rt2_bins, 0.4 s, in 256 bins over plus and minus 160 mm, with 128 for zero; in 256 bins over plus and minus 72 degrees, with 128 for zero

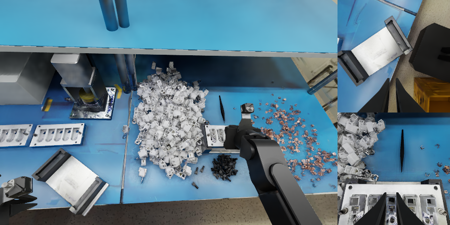R 637 -331 74, 66 -3 -75, -5 -100 -1, 14. L 452 205 133, 11 -32 -94, -94 -34 0, 9. Camera 432 -68 553, 50 -10 -86, -7 -99 8

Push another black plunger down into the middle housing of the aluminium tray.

0 126 127 128 129 130 128 233 128 128 128 128 128 128 232
